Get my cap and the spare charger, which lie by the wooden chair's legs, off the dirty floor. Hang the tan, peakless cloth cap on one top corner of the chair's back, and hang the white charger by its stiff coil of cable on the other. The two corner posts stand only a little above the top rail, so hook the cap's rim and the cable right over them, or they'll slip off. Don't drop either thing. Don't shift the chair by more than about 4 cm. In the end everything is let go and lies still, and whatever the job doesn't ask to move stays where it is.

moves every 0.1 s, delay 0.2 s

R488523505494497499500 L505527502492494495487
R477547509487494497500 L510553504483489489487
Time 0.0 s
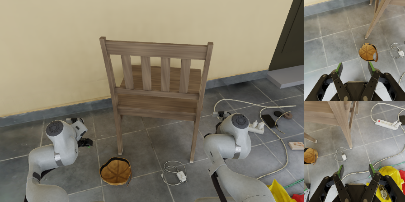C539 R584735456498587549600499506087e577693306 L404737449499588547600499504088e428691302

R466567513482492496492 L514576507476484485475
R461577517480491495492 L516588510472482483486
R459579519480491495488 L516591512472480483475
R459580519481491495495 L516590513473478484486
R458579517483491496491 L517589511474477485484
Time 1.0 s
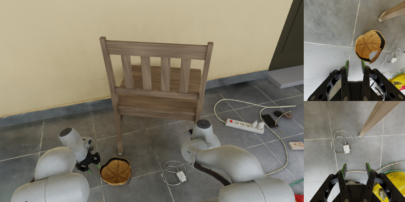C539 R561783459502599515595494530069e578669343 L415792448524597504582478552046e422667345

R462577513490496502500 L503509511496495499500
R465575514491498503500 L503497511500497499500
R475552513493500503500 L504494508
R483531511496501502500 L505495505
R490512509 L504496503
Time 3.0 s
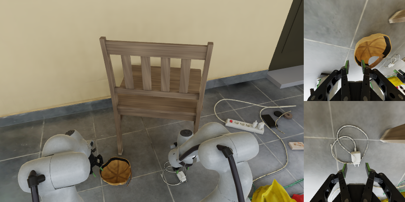C539 R545816463500600500593500537067e569667385 L417802451529596497575479562046e419665363

R501501498
hold
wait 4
R501512500 L503511498500497500500
R501524501 L507523497500495500500
R501533501 L509531497500495501500
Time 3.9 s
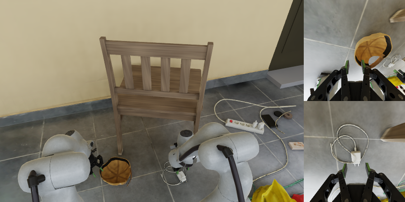C539 R545816462500600500593500537067e568668386 L417802450529596497575479563046e419665363

R501540502 L510537498500497501500
R501542504 L509537500
R501542505 L507537502
R501536506 L504533504499503502500
R502531508 L502529505499503502500
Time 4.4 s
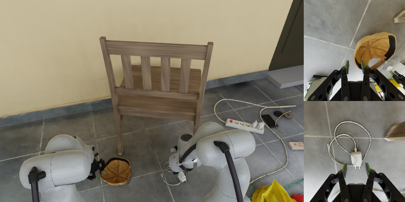C539 R545823461499600501593500537067e567669391 L421810448531595500570478568046e419665366

R502523509 L501522505499503502500
R502517510 L500516506499503502500
R501514510 L500512507500503501500
R501512509 L500510508500503501500
R502512508 L499509508500503501500
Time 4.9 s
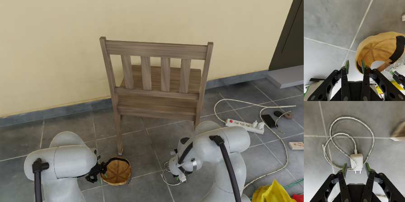C539 R545829460499600500593501536067e566671397 L422815448530595499570479568046e419666372

R501512506 L499509508500503501500
R501511504 L499509507
R500508502 L500509505
R499504500 L499507502
L499503501
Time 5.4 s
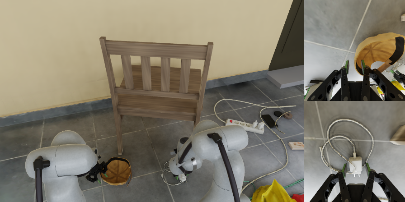C539 R546832462500600500593500537067e565673401 L422816449529596499572479566046e419666374

R500497499
R500496499 L500497499
R501496499 L500496499
R501496499 L500496498
R501496499 L500496498
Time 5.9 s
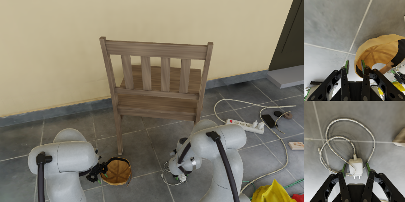C539 R545833463500600500593500537067e565674403 L422819450529596498572480566046e420667378

R501496499 L500496498
R501496499 L500496498
R501496499 L500496498
R501496498 L500497498
R501497498 L500497498
R501498497 L500498497
R501499496 L500499496
R501500496 L500500496
R501500497 L500500498
hold
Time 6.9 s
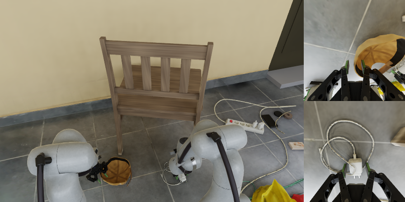C539 R545832463500600500593500537067e565673402 L422818450529596498572479566046e420667377

hold
R500500500500499500460 L499500500500500500460
R500500500500499500460 L500500500500500500460
R500500500500499500460 L500500500500500500460
R500500500500499500460 L500500500500500500469
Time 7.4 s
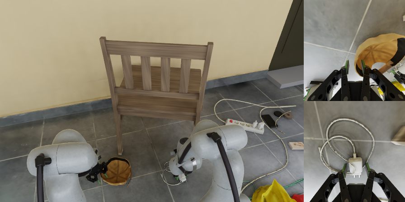C539 R546832462500600500593500537059e565673401 L422818449529596498572479566038e420667377

R500500500500499500460 L500500500500500500485
R500500500500499500460 L500500500500500500492
R500500500500500500460 L500500500500500500492
L500500500500500500492
hold
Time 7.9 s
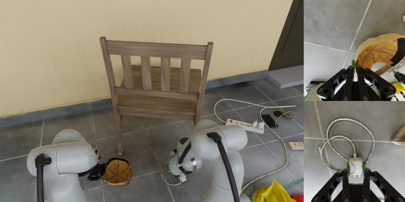C539 R546832462500600500593500538044e565673400 L422818449529596498572479566008e420666376

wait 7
R500483500 L500483500
R500465500 L500467501
R502444497498501500490 L498447506497500503492
R503428493497502500490 L495432513495500506492
R505416488495505501490 L491421523493499513492
R507410484493507502490 L488417530491498519492
R511408484493510504490 L487417533492497525493
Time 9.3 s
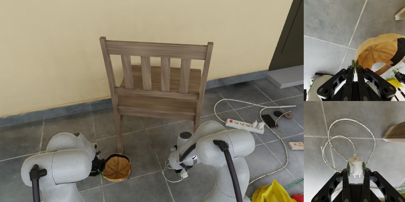C539 R547819461503600497593499537044e568669388 L422804450528596494573483566008e420665366

R513409487493511506490 L486419534493497529493
R517411491494513509490 L485421534496496532493
R519414495495515511490 L484421533498495533493
R521415499495516514490 L484420532502494534493
R522415501496517516490 L485418531505494534493
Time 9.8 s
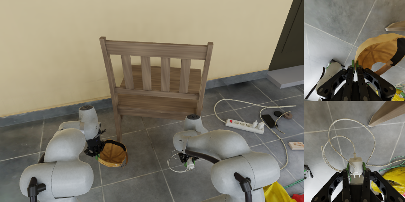C539 R554785454500599487597503524044e576666359 L418772459498599485571511569008e424665356

R523415504497517517490 L486417531509493534493
R524415507498517517490 L488415531512493534493
R524415509500517517490 L490415531516493533493
R524414510501518517490 L492414532519494531493
R525414512502518517490 L495414533522494529493
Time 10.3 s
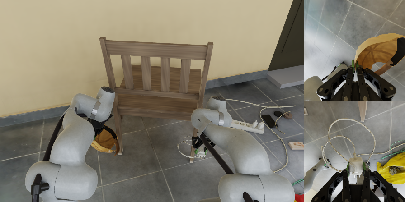C539 R566754452481597484598520501044e579668345 L413741466458590490555534576008e427666355

R525413513502519516490 L497414532524495528493
R525413514503519515490 L499413532526495526493
R525412516503519514490 L501413532527496525493
R524411518504518513490 L503413532528497524493
R523411520505518513490 L504413531529498522493
